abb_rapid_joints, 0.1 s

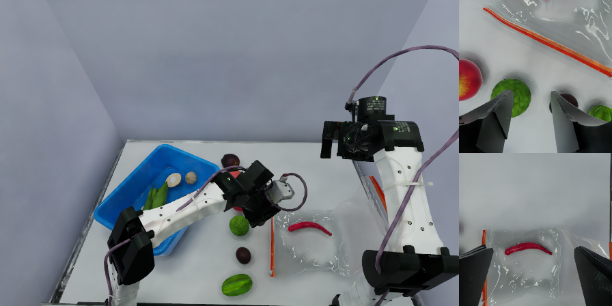R joints -2 97 119 -71 1 2, 391 -321 327, 65 -5 -76, -8 -100 -1, 89. L joints -53 114 102 -46 10 15, 278 -89 150, 17 -53 -83, -94 -34 2, 45. Camera -81 -7 864, 66 2 -75, 2 -100 -1
T_ROB_R: MoveAbsJ [-1.8,97.1,119.2,-71.1,1.1,2.2], vmax, fine, tool0;
T_ROB_R: g_MoveTo 88.8;
T_ROB_L: MoveAbsJ [-52.9,114.0,102.2,-45.6,10.4,14.8], vmax, fine, tool0;
T_ROB_L: g_MoveTo 44.6;

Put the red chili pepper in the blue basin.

T_ROB_R: g_MoveTo 89.4;
T_ROB_L: MoveAbsJ [-55.7,119.4,106.9,-40.6,7.1,11.7], vmax, fine, tool0;
